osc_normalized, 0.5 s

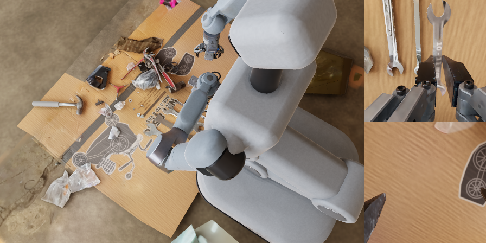R 287 -330 133, 0 0 -100, 87 50 -1, 101. L 175 -136 74, -1 -12 -99, 0 -99 12, 11. Camera 16 368 1450, 15 -24 -96, -85 -53 0

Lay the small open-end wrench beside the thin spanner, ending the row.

[0.000, 0.000, 0.000, 0.000, 0.000, 0.000, -1.00, -0.019, -0.133, -0.214, -0.010, -0.002, -0.014, 1.00]
